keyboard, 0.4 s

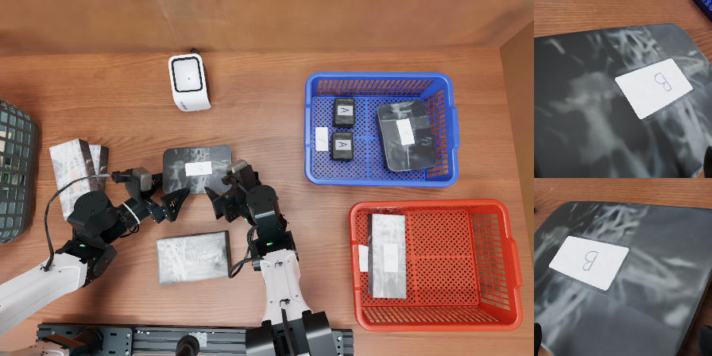R -134 647 76, -68 46 57, 73 43 53, 81. L -255 647 72, 62 48 62, 78 -41 -47, 86. Camera 699, -4 99 13, 100 4 0

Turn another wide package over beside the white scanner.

L> w1
